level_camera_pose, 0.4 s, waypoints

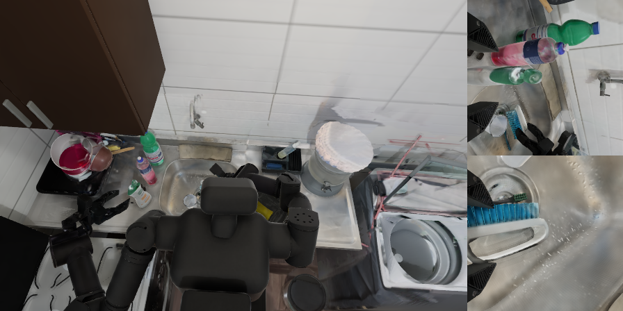R -80 1383 625, -42 87 26, 59 5 81, 68. L -481 1108 449, 50 47 73, 83 0 -56, 66. Camera 1452, 2 85 52, 100 -2 0
R480846406458587526559505581068 L380777362550547573583500444066

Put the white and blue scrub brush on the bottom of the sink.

R488847411464590524556500583028
